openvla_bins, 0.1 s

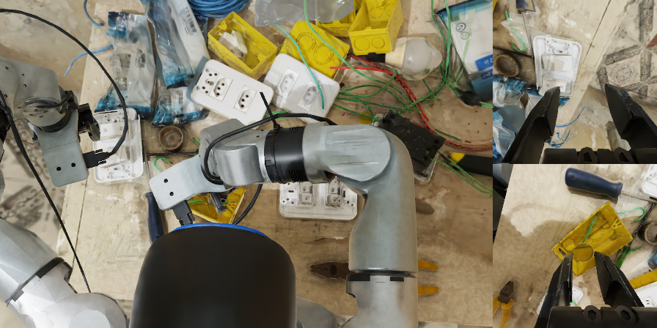R -53 43 825, -17 38 91, -42 -86 28, 24. L -255 -33 838, 0 31 95, -96 27 -8, 50. Camera 883, 0 -30 -95

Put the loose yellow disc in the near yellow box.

123 127 128 128 124 115 41 128 128 128 128 128 128 155
